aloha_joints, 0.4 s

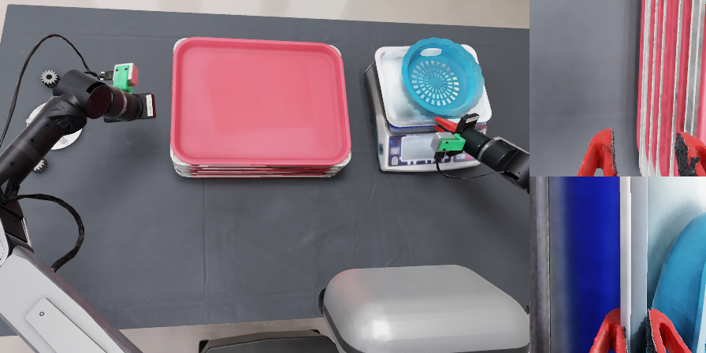R joints 19 112 -77 -47 -19 -37, 554 -383 155, 75 35 -56, 59 3 81, 8. L joints -37 131 -99 -1 62 -32, 571 349 182, 29 -27 -92, -3 -96 27, 25. Camera 183 206 1010, 27 -14 -95, -7 -99 13
[-0.643, 2.293, -1.720, -0.022, 1.078, -0.565, 0.25, 0.336, 1.951, -1.342, -0.823, -0.331, -0.652, 0.08]

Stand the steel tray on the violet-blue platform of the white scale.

[-0.643, 2.293, -1.720, -0.022, 1.078, -0.565, 0.25, 0.324, 1.943, -1.399, -0.692, -0.270, -0.775, 0.00]
